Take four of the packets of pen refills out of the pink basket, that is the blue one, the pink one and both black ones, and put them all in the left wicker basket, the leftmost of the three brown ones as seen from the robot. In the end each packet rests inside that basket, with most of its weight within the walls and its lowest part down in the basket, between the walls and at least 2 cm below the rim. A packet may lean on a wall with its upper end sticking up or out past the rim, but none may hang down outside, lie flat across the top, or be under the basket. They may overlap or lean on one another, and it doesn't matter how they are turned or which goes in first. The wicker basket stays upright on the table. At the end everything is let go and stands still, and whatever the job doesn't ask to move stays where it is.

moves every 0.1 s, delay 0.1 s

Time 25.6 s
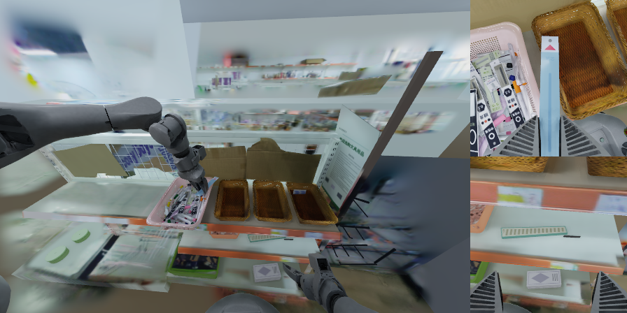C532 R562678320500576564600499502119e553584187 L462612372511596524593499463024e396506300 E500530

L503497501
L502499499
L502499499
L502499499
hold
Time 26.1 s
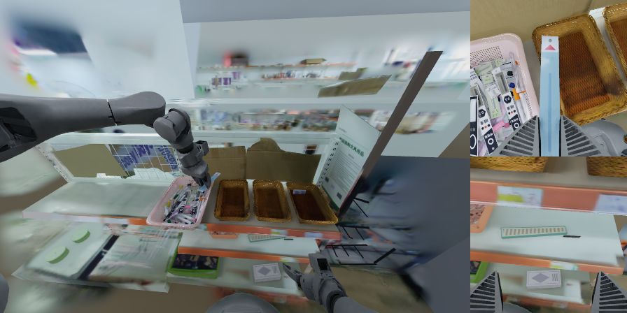C532 R562678320500576564600499502119e553584187 L462612373511596525593499463024e397504301 E500530

hold
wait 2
L503506501e504501505
L513523506499498500500e514506515
L524545512498495501500e527514528
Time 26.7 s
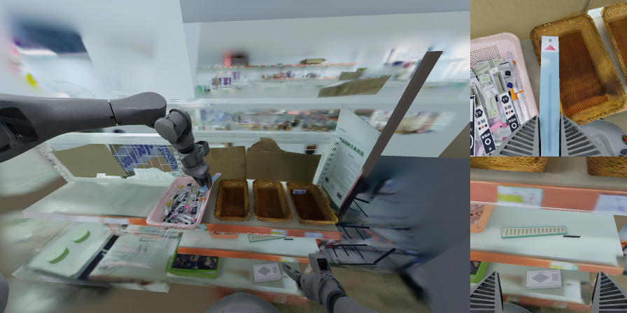C532 R562678320500576564600499502119e553584187 L464614373511596524593498464024e399505303 E500530

L535564514498494501500e539523536
L543577513500495501500e547531538
L548581511502496501500e552536535
L550578507503497500500e554538529
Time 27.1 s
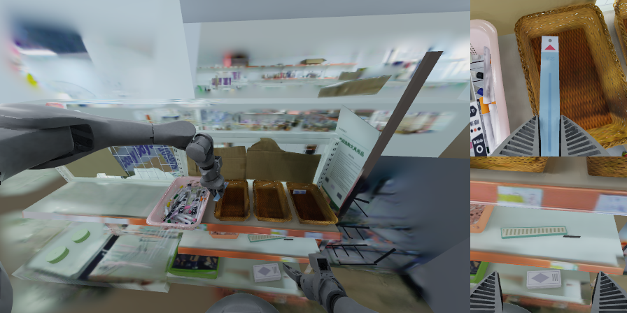C532 R562678320500576564600499502119e553584187 L479642380508597525596499473024e416515317 E500530

L547568503504499500500e550537521
L540552501504500500500e541531513
L527532499503501499500e526520506
L512514499e511509502
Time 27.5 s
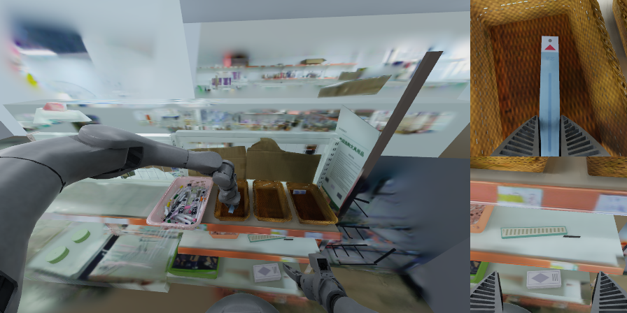C532 R562678320500576564600499502119e553584187 L495663381508595529597499475024e431526323 E500530

L503504501
L500501501
hold
hold
L499501501
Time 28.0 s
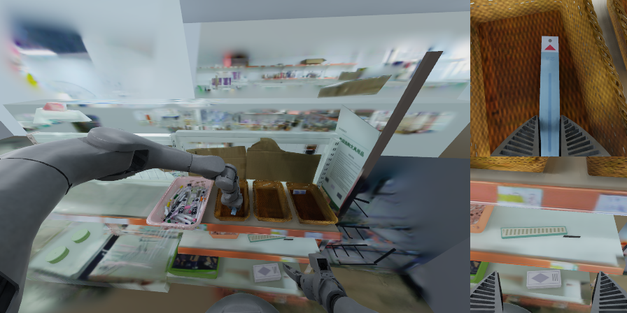C532 R562678320500576564600499502119e553584187 L495664381508595530597499475024e433527324 E500530

hold
hold
hold
hold
L500500500500500500514
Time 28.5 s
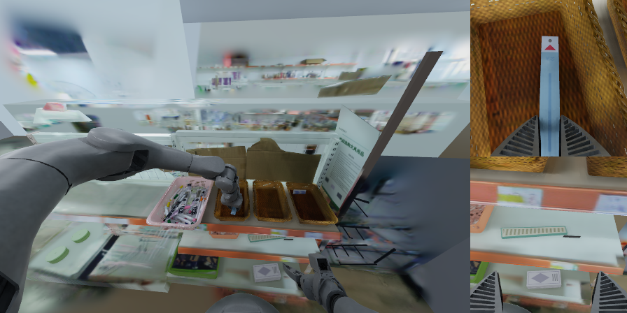C532 R562678320500576564600499502119e553584187 L495664381508595530597500475024e433527324 E500530

L500500500500500500510
L500500500500500500506
hold
hold
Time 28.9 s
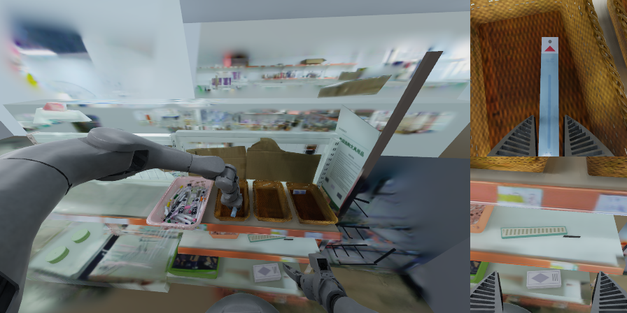C532 R562678320500576564600499502119e553584187 L495664381508595530597500475034e432527324 E500530

hold
L499494500
L499487500
L494476500
L490470497
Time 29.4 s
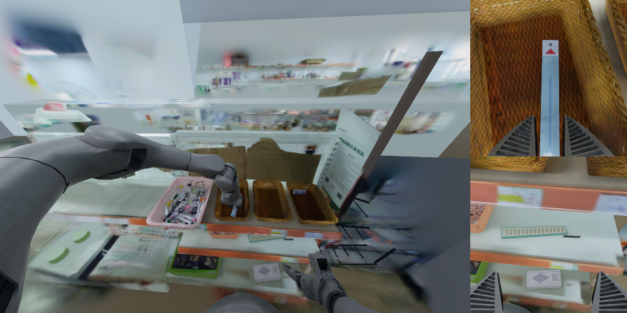C532 R562678320500576564600499502119e553584187 L495660381508595531597500474034e430524323 E500530

L476466495498501501500e482466493
L466464493e477462489
L460461496499501501500
L457462494498501500500
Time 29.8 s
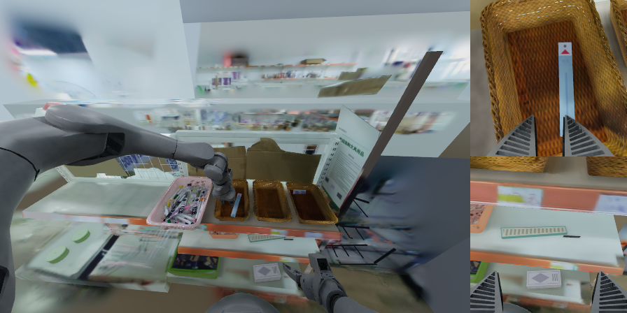C532 R562678320500576564600499502119e553584187 L483647378507595529596501473034e421513319 E500530

L454465492
L453465492498500500500
L453466493498501501500e470474473
L453466494e472476472
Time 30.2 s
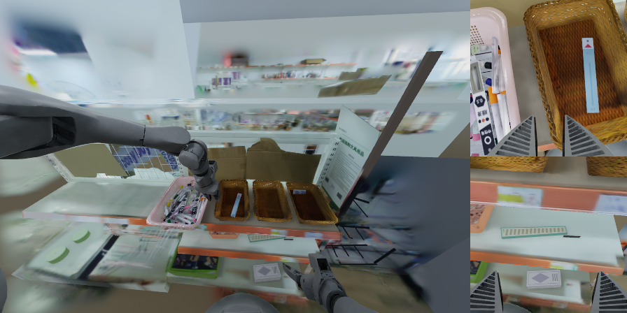C532 R562678320500576564600499502119e553584187 L464635374507597525596500472034e409504310 E500530

L472476499
L491488501
L499497500
hold
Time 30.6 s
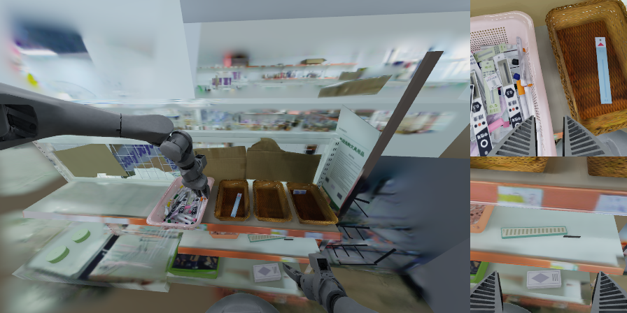C532 R562678320500576564600499502119e553584187 L458629374507596525596500472034e403499305 E500530

hold
L492505499499497501500e500500500
L472519498499488502500e498501499
L448532495500478503500e494503496
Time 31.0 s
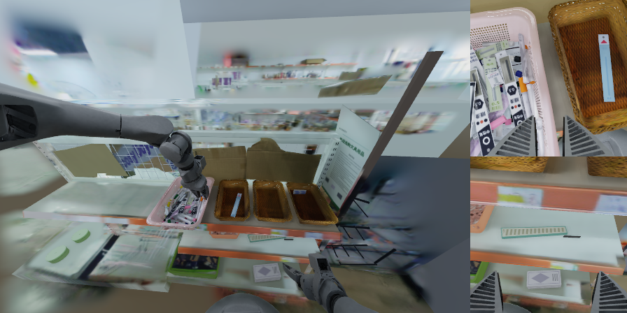C532 R562678320500576564600499502119e553584187 L452633372504597524597502478034e403500304 E500530

L433534491501473505500e491503494
L433528488501474506500e492503494
L453517491501481504500e494502496
L481505497501491501500e497500498
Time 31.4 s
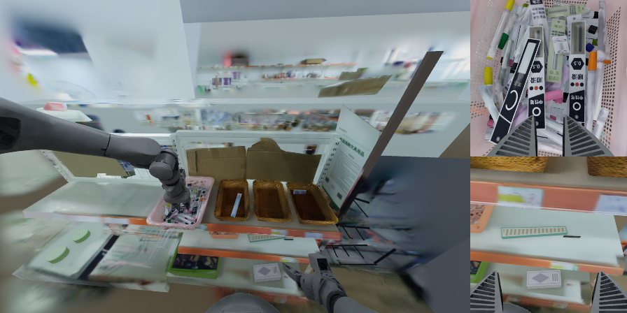C532 R562678320500576564600499502119e553584187 L427646367488597523599509510034e401501303 E500530

L497500500
L501499500
hold
hold
L501502500
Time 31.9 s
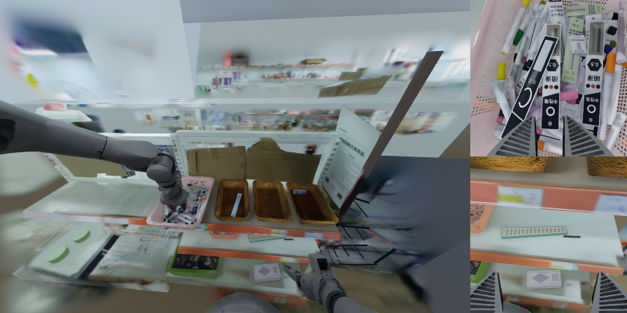C532 R562678320500576564600499502119e553584187 L426646367488596523599509512034e400501303 E500530

L500505501
L500506501
L500506502500501500500e508498506
L500505503e509497506
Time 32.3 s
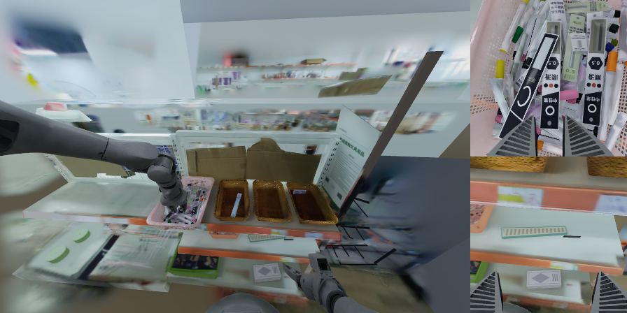C532 R562678320500576564600499502119e553584187 L426648367488597523599509512034e401502303 E500530

L501502504
L501502503
L500503501
L500503501
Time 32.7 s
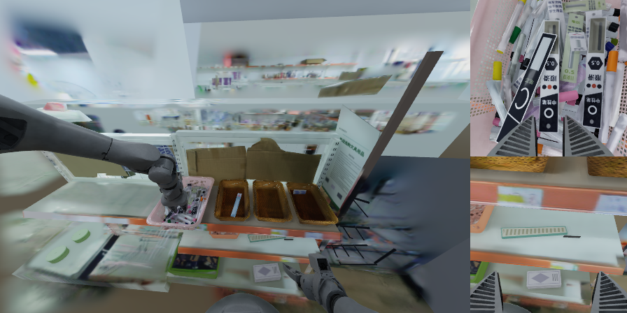C532 R562678320500576564600499502119e553584187 L426649367488597523599509511034e403501305 E500530

L500503501
L500503502
L500503502e505499504
L500503502e506499504
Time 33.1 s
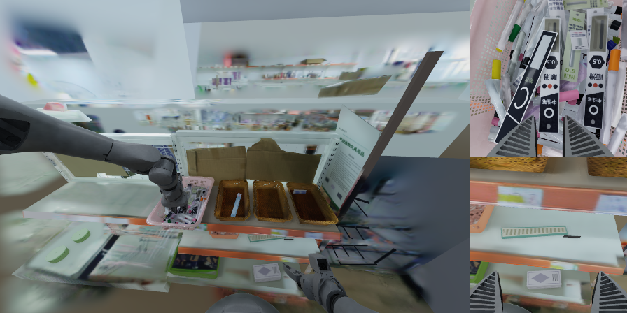C532 R562678320500576564600499502119e553584187 L426650367488597523599509511034e403502305 E500530

L500501503
L500501503
L500502502
L500503501
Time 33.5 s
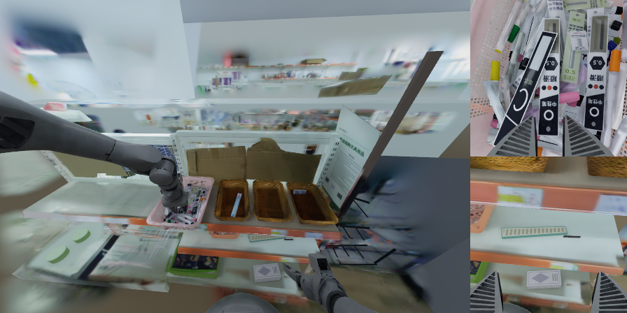C532 R562678320500576564600499502119e553584187 L426651368488597523599509511034e404502306 E500530

L500503501
L500503502
L500502502
L500501502
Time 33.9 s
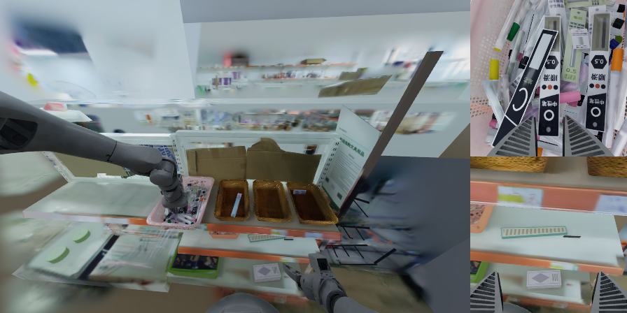C532 R562678320500576564600499502119e553584187 L425652368488597523599509512034e405502307 E500530

L500500502
L500499502
L500499502
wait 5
L500500500500500500495
L500500500500500500495
L500500500500500500492
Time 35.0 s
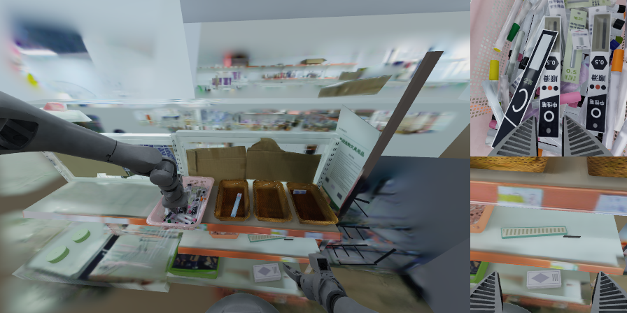C532 R562678320500576564600499502119e553584187 L425652368488597523599509512029e405502307 E500530

L500500500500500500492
L500500500500500500492
L500500500500500500492
L500500500500500500492
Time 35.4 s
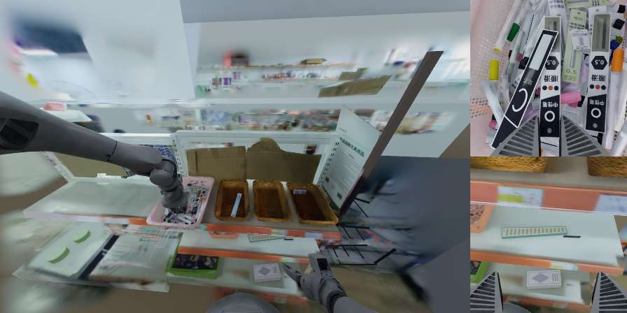C532 R562678320500576564600499502119e553584187 L425652368488597523599509512025e405502307 E500530

L500500500500500500495
L500500500500500500506
L501497496499500500500
L501494492498500500500
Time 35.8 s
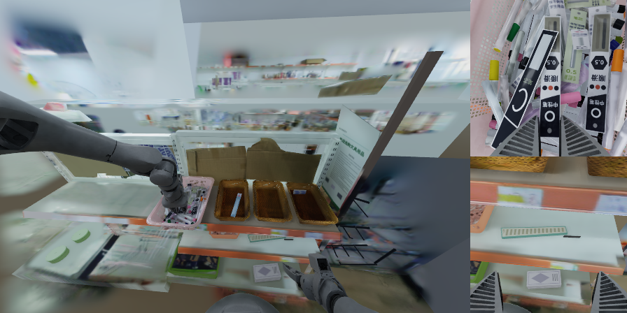C532 R562678320500576564600499502119e553584187 L425652368488597523599509512025e405502307 E500530

L501493488497500500500
L500494486496500500500
L500494485496500500500
L501494485497500500500
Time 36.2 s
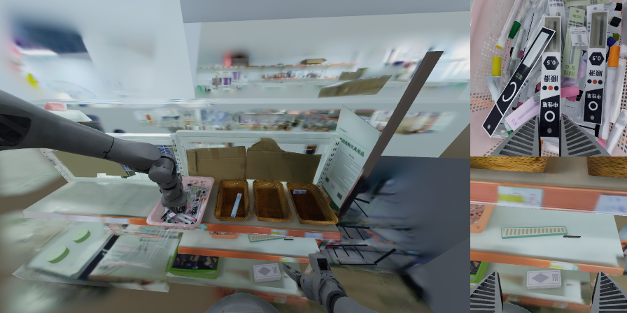C532 R562678320500576564600499502119e553584187 L426649365488597520599510511025e404500305 E500530

L501493485497500500500
L501492485496500500500
L501491486496500500500
L501491486496500499500
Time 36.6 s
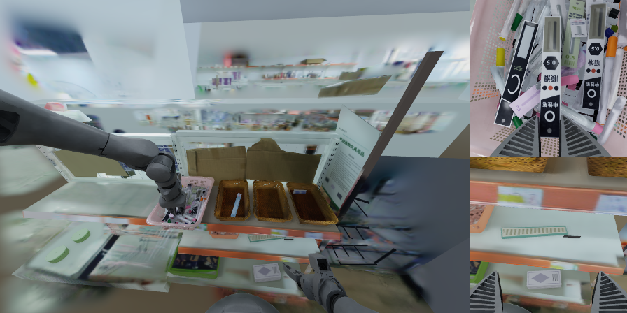C532 R562678320500576564600499502119e553584187 L426646361488598517599510511025e403498304 E500530

L500491487497500499500
L500491489497500500500
L501490489
L501490490
